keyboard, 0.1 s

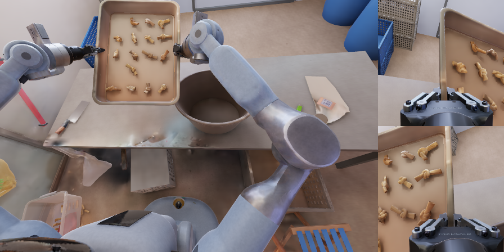R -110 471 596, -42 64 64, 88 46 12, 12. L -446 419 614, 22 56 80, 96 -25 -9, 11. Camera 1380, -11 89 44, 99 12 0

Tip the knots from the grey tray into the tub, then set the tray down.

R> d4 r2 w2 i1 x12 L> d5 r4 w1 x11
